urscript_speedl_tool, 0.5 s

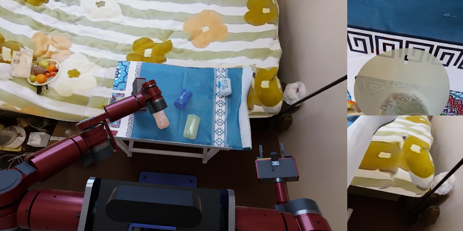R 434 1028 188, 8 36 93, 95 -31 3, 78. L -176 1115 429, -34 94 10, 5 12 -99, 78. Camera 1154, 1 95 31, 100 -1 0

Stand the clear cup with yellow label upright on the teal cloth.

speedl(in_tool([0.000, 0.000, 0.000, 0.00, 0.00, 0.00]), a=5) # right
rq_move(1) # right
speedl(in_tool([-0.029, 0.000, 0.018, 0.01, 0.00, 0.01]), a=5) # left
rq_move(31) # left
